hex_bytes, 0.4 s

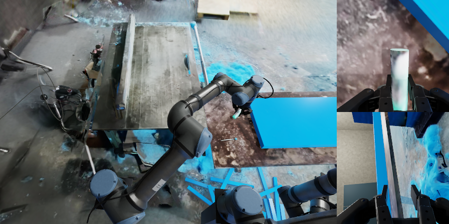R 860 1053 296, 53 20 82, -11 98 -17, 40. L 486 1042 705, 0 100 0, 73 0 -69, 26. Camera 1732, 2 83 56, 100 -2 0

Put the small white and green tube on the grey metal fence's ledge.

8008008008008008008A171D6555468017ED7A7FFA
